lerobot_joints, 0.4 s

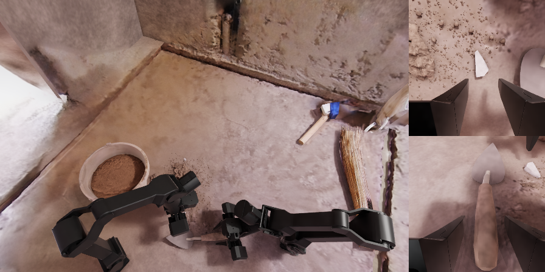R joints 10 60 8 10 -20 -17, 45 -50 31, -4 78 -62, 100 5 0, 46. L joints -13 89 56 -56 1 21, 136 91 52, 0 -2 -100, -98 -20 0, 34. Camera -140 -3 943, 56 -4 -83, -10 -100 -2
{"right_j1.pos": 9.7, "right_j2.pos": 59.9, "right_j3.pos": 7.9, "right_j4.pos": 10.2, "right_j5.pos": -20.1, "right_j6.pos": -16.8, "right_grip.pos": 54, "left_j1.pos": -13.1, "left_j2.pos": 89.2, "left_j3.pos": 56.1, "left_j4.pos": -55.9, "left_j5.pos": 0.6, "left_j6.pos": 20.5, "left_grip.pos": 40}

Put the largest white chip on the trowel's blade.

{"right_j1.pos": 9.7, "right_j2.pos": 62.9, "right_j3.pos": 7.0, "right_j4.pos": 14.1, "right_j5.pos": -20.2, "right_j6.pos": -16.6, "right_grip.pos": 53, "left_j1.pos": -13.6, "left_j2.pos": 93.3, "left_j3.pos": 53.4, "left_j4.pos": -49.3, "left_j5.pos": 0.6, "left_j6.pos": 20.4, "left_grip.pos": 41}
